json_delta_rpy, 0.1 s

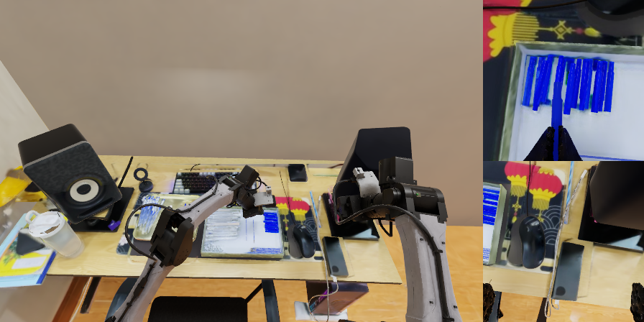R 294 -341 309, 49 3 -87, 12 -99 4, 94. L 426 -96 73, 7 -56 -83, -100 -6 -5, 6. Camera -92 1 886, 70 -2 -71, 1 -100 3

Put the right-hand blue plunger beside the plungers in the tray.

{"right": {"position": {"x": 3.7, "y": 3.2, "z": -5.2}, "rotation": {"roll": 0.4, "pitch": 0.4, "yaw": 1.0}}, "left": {"position": {"x": -1.8, "y": -1.2, "z": -10.5}, "rotation": {"roll": 0.1, "pitch": 0.2, "yaw": -0.1}, "grip": 0.00}}
